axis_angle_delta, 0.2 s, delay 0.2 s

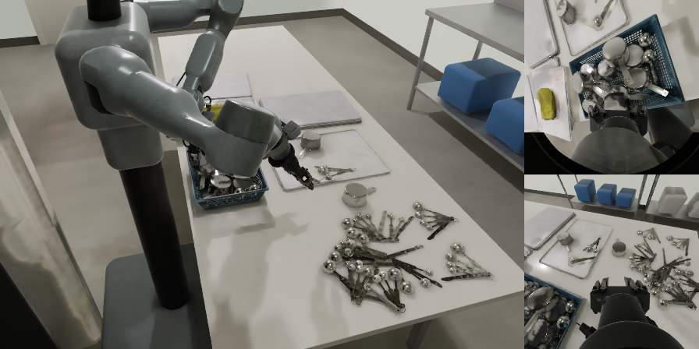R 474 -151 159, 50 18 -85, 34 -94 0, 49. L 178 129 110, 10 28 -96, -31 -90 -29, 81. Camera 110 -1009 928, 20 76 -62, 97 -26 -1

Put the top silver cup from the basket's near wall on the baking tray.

right position: 0.0 0.0 0.0; rotation: 0.97 0.23 0.08 0.1; gripper: 5.0
left position: 1.7 0.8 5.7; rotation: -0.46 0.88 0.06 8.8; gripper: 4.0
